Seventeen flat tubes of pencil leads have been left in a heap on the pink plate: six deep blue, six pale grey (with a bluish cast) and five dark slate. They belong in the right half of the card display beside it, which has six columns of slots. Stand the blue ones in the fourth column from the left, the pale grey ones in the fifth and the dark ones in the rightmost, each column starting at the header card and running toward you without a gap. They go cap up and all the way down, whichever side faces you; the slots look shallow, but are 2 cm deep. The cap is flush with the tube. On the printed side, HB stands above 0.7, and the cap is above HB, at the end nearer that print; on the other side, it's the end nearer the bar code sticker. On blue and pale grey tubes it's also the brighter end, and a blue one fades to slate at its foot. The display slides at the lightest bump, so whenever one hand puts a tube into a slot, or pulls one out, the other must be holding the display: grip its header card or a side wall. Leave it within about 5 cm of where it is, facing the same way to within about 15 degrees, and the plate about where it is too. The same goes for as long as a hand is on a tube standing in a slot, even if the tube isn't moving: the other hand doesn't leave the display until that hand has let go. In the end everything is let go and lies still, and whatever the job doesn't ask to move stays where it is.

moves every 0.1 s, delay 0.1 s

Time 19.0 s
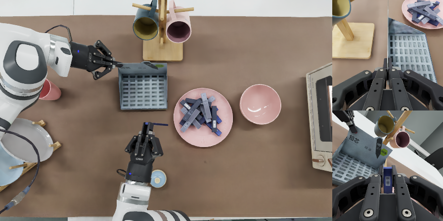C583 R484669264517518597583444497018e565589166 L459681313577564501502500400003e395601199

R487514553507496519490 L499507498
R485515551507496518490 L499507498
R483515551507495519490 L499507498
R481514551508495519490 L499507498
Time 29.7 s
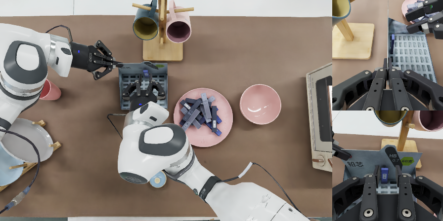C583 R483679303503556583600495500032e569598186 L459681313577564501502500400003e395601199

R547503483475499495500 L498507499
R546505482475499495500 L498507499
R546506482475498495500 L498507499
R547506482475499494500 L498507499
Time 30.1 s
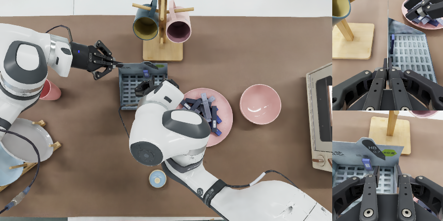C583 R493680302504577564600492504032e575595186 L459681313577564501502500400003e395601199

R547506483475499493500 L498507499
R545505484475500493500 L498507499
R542505486475499493500 L498507499
R540507488475499494500 L498507499
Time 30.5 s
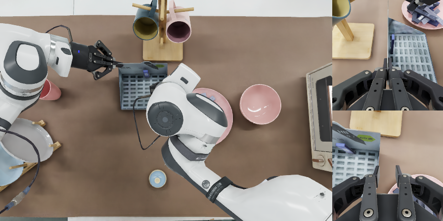C583 R505683298507591541599489508032e580594188 L459681313577564501502500400003e395601199

R538511490474499495500 L498507499
R536515492473500495500 L498507499
R535516494473500496500 L498507499
R534517495472500496500 L498507499
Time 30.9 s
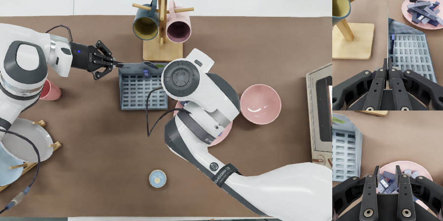C583 R517685295512598516598486513032e582597192 L459681313577564501502500400003e395601199

R534516495472500497500 L498507499
R533517496472500497500 L498507499
R533518496473500497500 L498507499
R526522498478500498500 L498507499
